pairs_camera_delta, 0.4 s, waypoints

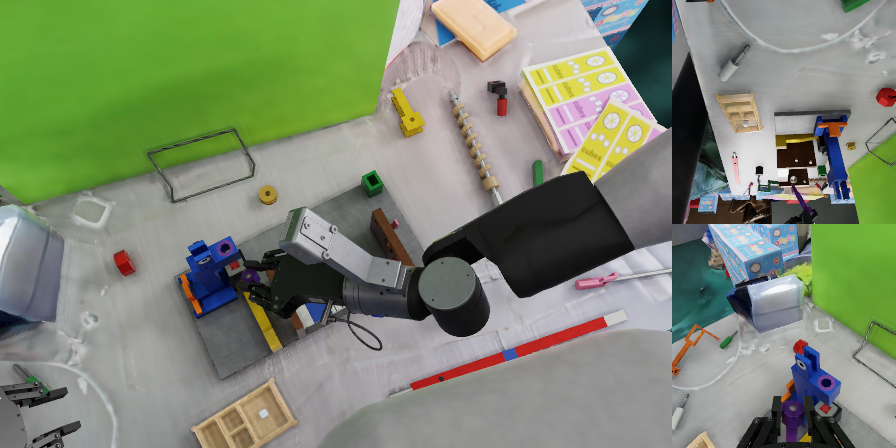R -104 64 748, -88 -3 47, 28 -84 46, 20. L -298 203 655, 64 -8 76, -45 -84 29, 32. Camera 928, 0 -34 -94

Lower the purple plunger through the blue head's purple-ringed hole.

R: position x=-36 y=-58 z=-25 rotation rx=+11.9 ry=-24.1 rz=-3.2 grip=-20 | L: position x=+0 y=+0 z=+0 grip=+1
